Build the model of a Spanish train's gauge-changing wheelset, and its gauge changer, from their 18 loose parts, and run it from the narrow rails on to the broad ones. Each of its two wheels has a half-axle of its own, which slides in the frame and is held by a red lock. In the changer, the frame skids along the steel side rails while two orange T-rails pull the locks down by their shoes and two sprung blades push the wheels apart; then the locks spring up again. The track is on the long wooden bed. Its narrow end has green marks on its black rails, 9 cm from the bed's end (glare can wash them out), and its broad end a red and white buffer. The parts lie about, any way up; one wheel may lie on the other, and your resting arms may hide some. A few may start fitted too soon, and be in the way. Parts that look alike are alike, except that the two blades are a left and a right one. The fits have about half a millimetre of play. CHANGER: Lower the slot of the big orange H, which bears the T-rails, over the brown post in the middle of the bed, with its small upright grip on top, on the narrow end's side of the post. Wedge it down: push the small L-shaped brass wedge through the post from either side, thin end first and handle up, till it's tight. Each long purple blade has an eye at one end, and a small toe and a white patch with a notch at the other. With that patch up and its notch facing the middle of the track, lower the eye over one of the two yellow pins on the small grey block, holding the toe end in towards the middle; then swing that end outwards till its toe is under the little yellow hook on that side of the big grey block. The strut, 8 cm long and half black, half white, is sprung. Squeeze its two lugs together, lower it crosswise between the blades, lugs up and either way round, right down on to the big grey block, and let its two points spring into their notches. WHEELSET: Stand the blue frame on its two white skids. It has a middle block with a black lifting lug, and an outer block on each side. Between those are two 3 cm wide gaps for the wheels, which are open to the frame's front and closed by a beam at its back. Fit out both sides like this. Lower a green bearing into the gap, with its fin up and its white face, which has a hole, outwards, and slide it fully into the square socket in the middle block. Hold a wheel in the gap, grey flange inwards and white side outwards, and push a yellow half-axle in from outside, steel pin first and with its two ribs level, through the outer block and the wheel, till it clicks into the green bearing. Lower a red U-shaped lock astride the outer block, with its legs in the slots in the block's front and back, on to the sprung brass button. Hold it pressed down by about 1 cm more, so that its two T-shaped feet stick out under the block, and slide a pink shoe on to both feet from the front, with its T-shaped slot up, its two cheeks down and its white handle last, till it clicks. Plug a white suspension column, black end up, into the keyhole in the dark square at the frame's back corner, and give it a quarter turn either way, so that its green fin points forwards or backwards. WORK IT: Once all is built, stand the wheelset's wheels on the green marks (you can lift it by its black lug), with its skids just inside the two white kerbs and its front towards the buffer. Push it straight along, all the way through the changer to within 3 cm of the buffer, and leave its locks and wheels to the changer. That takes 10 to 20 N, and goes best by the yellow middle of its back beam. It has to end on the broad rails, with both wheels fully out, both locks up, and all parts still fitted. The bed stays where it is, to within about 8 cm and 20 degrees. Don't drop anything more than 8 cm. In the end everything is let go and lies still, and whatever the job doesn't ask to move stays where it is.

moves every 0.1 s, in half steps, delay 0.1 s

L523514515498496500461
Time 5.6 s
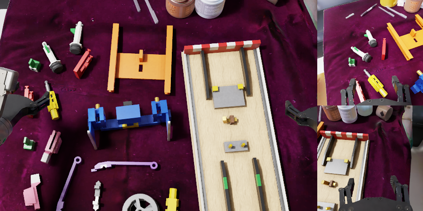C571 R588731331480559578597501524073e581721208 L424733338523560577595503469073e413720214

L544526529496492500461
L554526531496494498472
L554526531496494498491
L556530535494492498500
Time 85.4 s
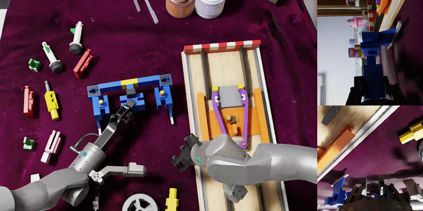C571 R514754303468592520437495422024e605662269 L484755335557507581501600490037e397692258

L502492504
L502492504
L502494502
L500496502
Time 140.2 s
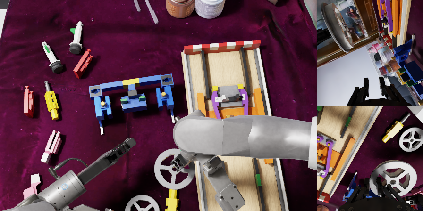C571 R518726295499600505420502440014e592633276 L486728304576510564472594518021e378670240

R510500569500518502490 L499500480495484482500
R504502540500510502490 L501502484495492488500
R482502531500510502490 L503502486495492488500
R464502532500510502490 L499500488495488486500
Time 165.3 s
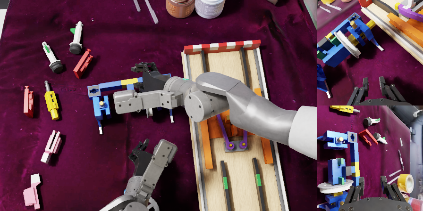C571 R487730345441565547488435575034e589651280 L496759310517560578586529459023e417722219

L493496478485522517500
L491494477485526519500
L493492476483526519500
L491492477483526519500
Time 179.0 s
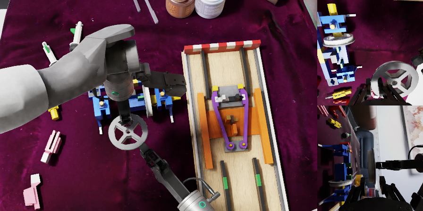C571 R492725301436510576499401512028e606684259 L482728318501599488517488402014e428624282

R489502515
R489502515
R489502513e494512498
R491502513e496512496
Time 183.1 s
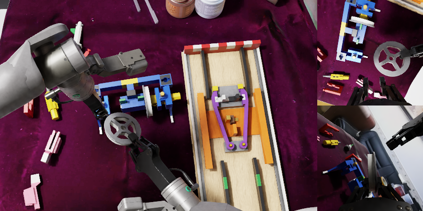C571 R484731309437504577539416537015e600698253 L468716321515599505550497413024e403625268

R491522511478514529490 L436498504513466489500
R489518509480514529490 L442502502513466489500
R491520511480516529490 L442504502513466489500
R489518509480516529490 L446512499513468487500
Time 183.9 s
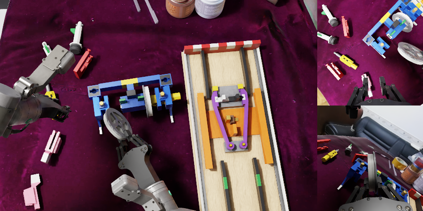C571 R480739313453505588576452543015e587713243 L445721323521591535586500448024e380641244

R491520509480520525490 L472554494511466487500
R491518511480522525490e451532461 L477558491509466487500e484552463
R491520511479522523490e447530459 L480560493509466489500e488546471
R493520510477524523490 L484562493511468487500
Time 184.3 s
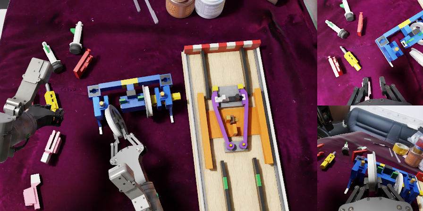C571 R477742315465511593589473537015e577719237 L439730324518585549596496472024e376650236

R495520512477526523490 L485562491511468487500
R495518512479524523490 L483564489509466487500
R497512508489514513490e469508488 L491542489504482494500e500510504
R499512508487514513490e467508486 L491542489504482496500
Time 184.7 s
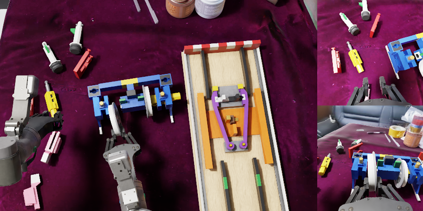C571 R476746317478520595597491524015e567723232 L435741324513579560599489494024e375654235

R497526522487514513490 L488546501511472491500
R494534532491510509490 L488562493509470489500
R499526522496506502490 L489544491504482494500
R501506510 L492538493502484496500e505520516
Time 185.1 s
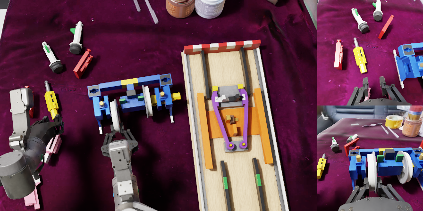C571 R475751321484526595599499517015e561723231 L433749324506574568598483510024e376656239

L488536499506480494500e507524520
L492540497506482494500
L496528496504488496500
L496524498502492498500
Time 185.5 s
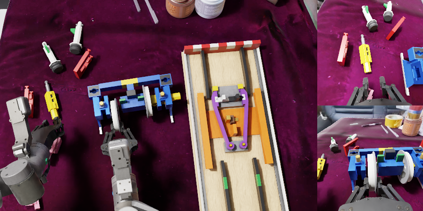C571 R475752322484526595599500517015e560723232 L431755324500570571595478522024e378660243

L494520502502492498500
L496520502500492498500
L498518502500494498500
L498514502502494498500e504514506
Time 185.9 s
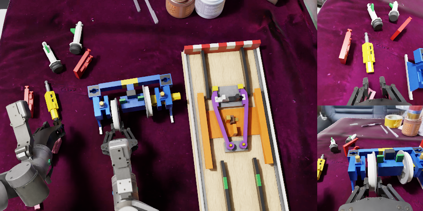C571 R475752322484526595599500516015e560723232 L430759325497569572593476527024e379661246

L496514504502494498500e504516504
L496516504502494498500
L498510502
L500504498
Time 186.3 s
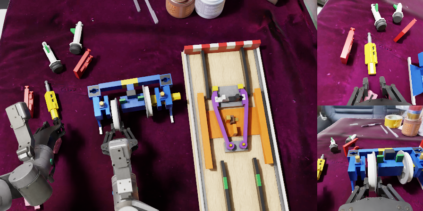C571 R475751322484526595599500516015e560723232 L430761326495568573592474530024e380664248

L500502500
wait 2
L499512512
L498520524
L496520524
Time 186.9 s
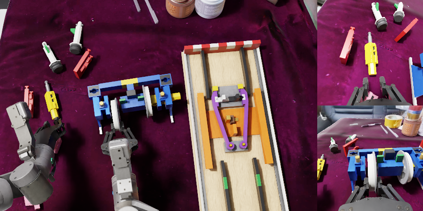C571 R475751322484526595599500516015e560723232 L430763327496568573592474530024e380664249

L497512514
L499510510
L501512512
L501512512
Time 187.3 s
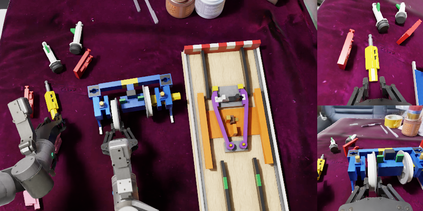C571 R475751322484526595599500516015e560723232 L429766330495568573592474530024e382666251

L499510510
L499510510
L499510510
L501510510
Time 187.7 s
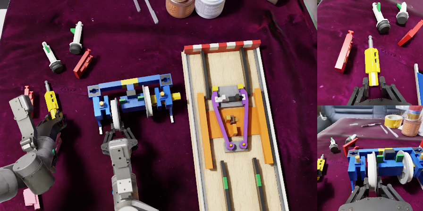C571 R475751322484526595599500516015e560723232 L429767333495568573592474530024e383667253

L500508506
hold
hold
hold
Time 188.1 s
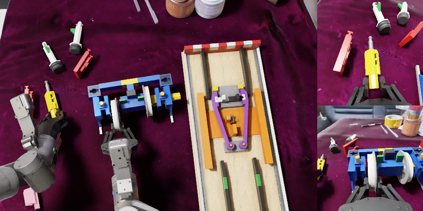C571 R475751322484526595599500516015e560723232 L429769334495568573592474530024e384667254

hold
L500500498500500500476
L500500498500500500476
L500500500500500500484
L500500500500500500484
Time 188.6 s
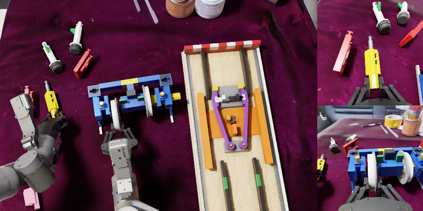C571 R475751322484526595599500516015e560723232 L429769334495568573592474530018e384667254

L500500500500500500484
R499512516 L500478500502502500490
R498526532500498502490 L500458500502506502490
R498532540 L500462500507516512490
R501534542 L502478502511526517490
R499520524 L500492496511530519490
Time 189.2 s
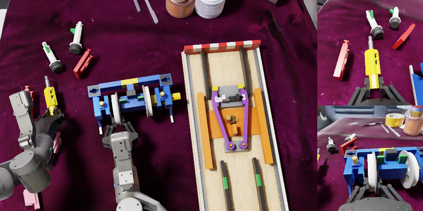C571 R475756328483525595599501517015e558723234 L429763334498565576595478521018e382665251

R500506508 L498492496511530519490
L496492496511528519490
L496490498511528519490
L496492498511528521490e488504473
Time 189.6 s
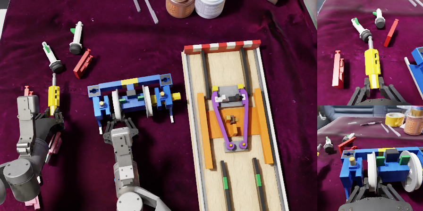C571 R475758331484525595599500517015e557722236 L430761334508559581600491497018e380663248

Re503496514 L496490500513528519490e488506471
Re503494516 L494492498511528517490
L494492498511528519490
L494492498511528521490
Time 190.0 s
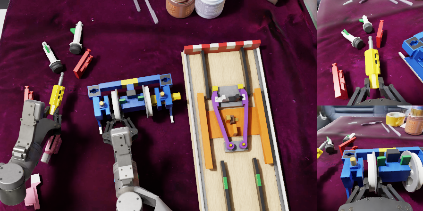C571 R474758331483525595599501517015e558722237 L430758334518553583597506475018e378663244

L496492498511528521490
L494490498513528519490
L494490496513528519490e492500474
L492492497511528521490e492500474
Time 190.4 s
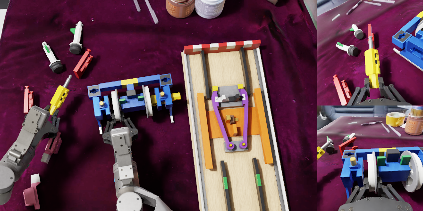C571 R475758331483525595599501517015e558722237 L431756333529549582587523456018e377662241

L494492496511528519490
Re501496512 L494492496513528519490
Re503496514 L494492496513528519490
L494496492511528519490
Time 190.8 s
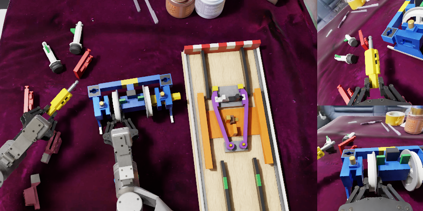C571 R475758330483526595599501517015e558721238 L431755332540547579571539441018e376662237

L494496492511528519490
L496498492513528519490
L496498492513528519490
L495500490511528519490
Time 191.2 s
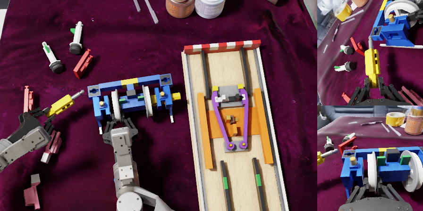C571 R475758330483526595599501517015e558721239 L431755330550546573550554432018e376661236

L494498492513528519490
L498502496513530519490
L500506498511530521490
L504508502509520515490
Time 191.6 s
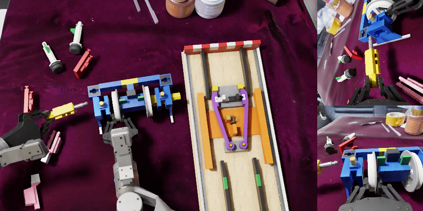C571 R475758330483526595599501517015e558721239 L430755328558548565525566429018e376661236

L506508506506512508490
L510510501504512506490
L506512500502510506490
L504508500502504504490
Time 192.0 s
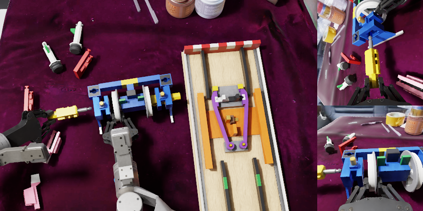C571 R475758330483526595599501517015e558721239 L432757329561549561513570430018e377661239

L502502498e500508494
Le498506492
hold
hold
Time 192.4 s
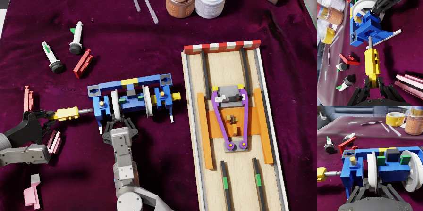C571 R475758330483526595599501517015e558721239 L432758329561550561512571430018e377662239

hold
L516498503
L528500504
L532498506
L526498504
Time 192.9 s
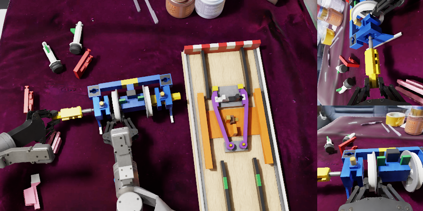C571 R475758330483526595599501517015e558721239 L435758329561550561512571430018e377663240

L520498503
L518498503
R502500500498500500490 L516498503498502498490
L516498503
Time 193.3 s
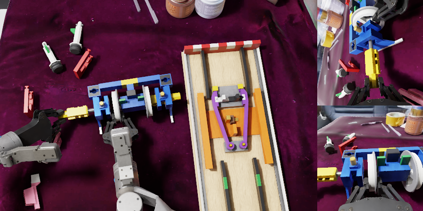C571 R475758330483526595599501517015e558721239 L439758329561550561512571430018e377663241

L516498505
L512496505
L508496503
L502496502
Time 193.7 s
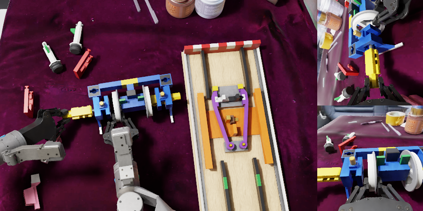C571 R475758330483526595599501517015e559721239 L441758330562551560511570429018e378663242

L502498502
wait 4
L502498502
R500500500498500500490 L506498504
L510498503
L514498503
L512498501
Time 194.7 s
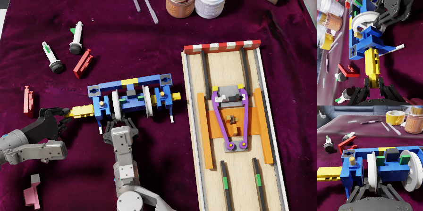C571 R475758330483527595599501517015e559721239 L442758330562550560511570429018e378663243

L514498501
L514498503
L514498501
L514500501
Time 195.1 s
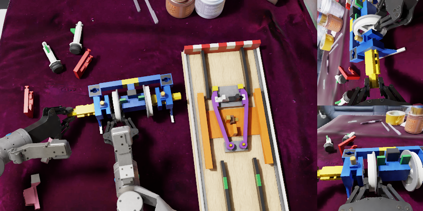C571 R475758330483527595599501517015e559721239 L445758331562550560512570430018e378664244

L516500501
L514500501
L514500499
L514500501
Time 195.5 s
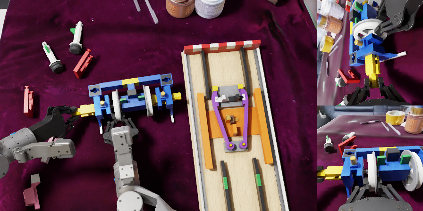C571 R475758330483527595599501517015e559721239 L447758331562550560511570430018e379664245

L514500501
L514500501
L514500501
Re503496510 L512500501
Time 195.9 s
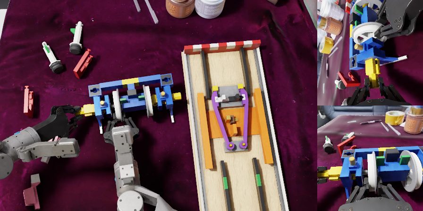C571 R475758331484527595599501517015e559721239 L449758332562550560511570430018e379664246

Re503496510 L512500501
L514500501
L512500501
L508498500
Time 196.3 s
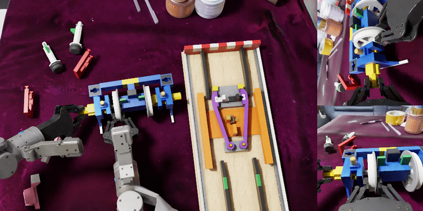C571 R475758331483527595599501517015e559721240 L452758332562550560511570430018e380665247

hold
hold
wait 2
R502500500500500500514
R506500502500500500510
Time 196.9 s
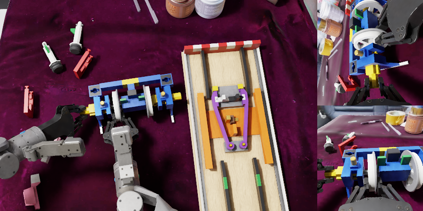C571 R475758330483527595599501517015e559721240 L452758332562550560511570430018e380665248

R504500502500500500507 L506500502
L510500501
L510498501
L510498503
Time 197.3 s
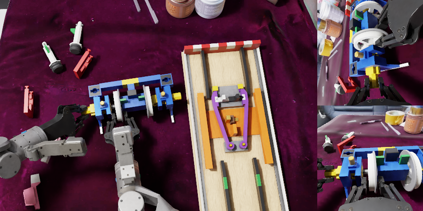C571 R476758331483527595599501517024e560721240 L453758332562550560511570430018e380665248

L514498503
L512498503
L512498503
L514498503
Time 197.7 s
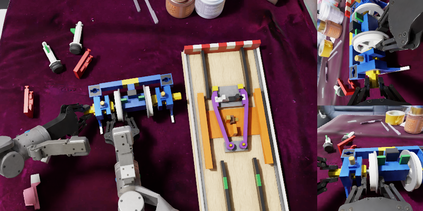C571 R475758330483527595599501517024e560721240 L455758333562551560511570429018e381665249

L512498503
L512498503
L514498503
L514498501
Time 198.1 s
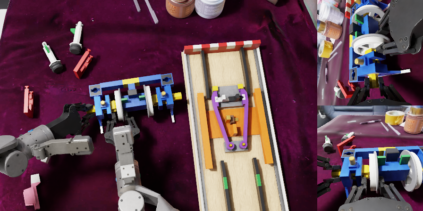C571 R476758331484527595599501517024e560721240 L457758333562551560511570429018e381666250

L510498499
L510498499
L510498499
L508498500
R500500500 L500500500500500500490
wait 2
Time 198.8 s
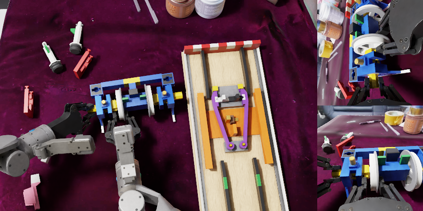C571 R476758331484527595599501517023e560721240 L457758333561551561512570430018e381666250

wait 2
R502500498 L502500500500500500518
L502500500500500500518
L485488485500502502515
L466478470
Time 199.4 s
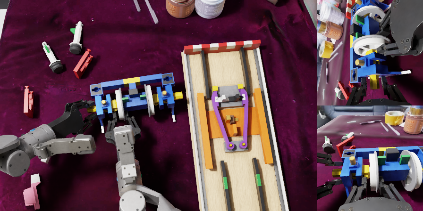C571 R476758331483527595599501517023e561721240 L458757333562550560511570430032e381665249

R507494478 L458480477501510516500
R509486453502498496500 L461488486502520526500
R509484455505486488500 L460488502502522528500
R512482471509476479500 L458492509502522530500
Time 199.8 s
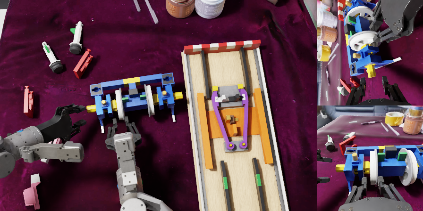C571 R477756325481527595598499520023e564721239 L452754328561558553495571429034e378661243

R517476485513472477500 L457492515504522530500
R515470489513472477500e567482510 L457492517504522530500
R518470493513472477500e565478510 L455494517504522530500
R518470495513474477500 L457494519504522528500
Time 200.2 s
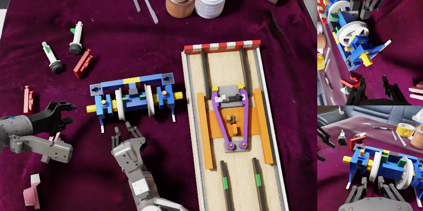C571 R479751321466524591590481539023e577718241 L444753329556570544467567434034e377659242

R518468499513474477500 L459496519504522530500
R516466497513472477500 L461496518504522530500
R518464499515472477500 L461496518502524530500
R518464501515472477500 L459498519502522530500
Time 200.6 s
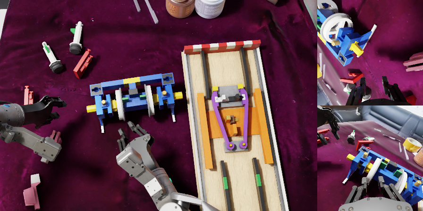C571 R481747319453524585578466553023e588712244 L438752331548579537446560442034e378657244

R518466501512472475500 L459496521504522530500e505502514
R518464503513474477500 L461496518502522528500e505504514
R516462503515472477500 L461500516502522528500
R518464503515472477500 L461500516502522530500
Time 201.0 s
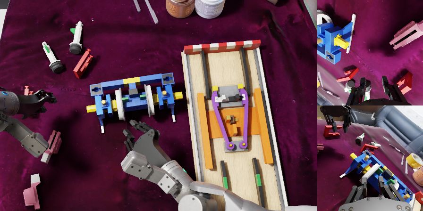C571 R484740317438527574556448565023e600700250 L429752335535589530423545456034e379656248

R518464505515474477500e539450510 L461498516502522530500
R518466505515474477500e535452508 L461498518502524530500
R518464505513474477500 L459500517502524530500
R518462507515474477500 L459500517502522528500
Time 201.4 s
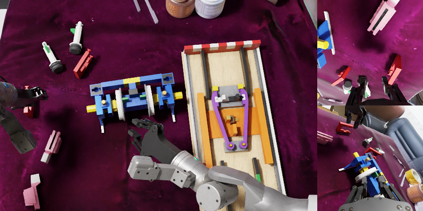C571 R486734316429533562531435570023e607690253 L422752338520594526408527472034e381655252

R516460505515472477500 L459502515502522530500
R516464505513472477500 L459504515502522530500
R516462507515474479500 L467512514502520526500
R516462505515474479500 L469518516501516522500
